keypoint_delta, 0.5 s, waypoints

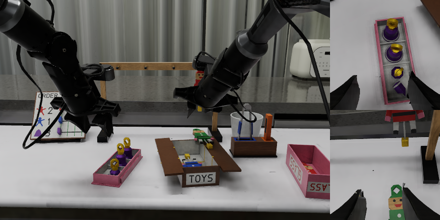R 84 193 776, -21 56 81, 98 17 13, 39. L -149 208 638, 21 85 49, 92 0 -39, 50. Camera 323, 0 25 97, 100 0 0

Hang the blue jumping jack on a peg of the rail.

R463494440532600392543579393 L500500500504500499496500502
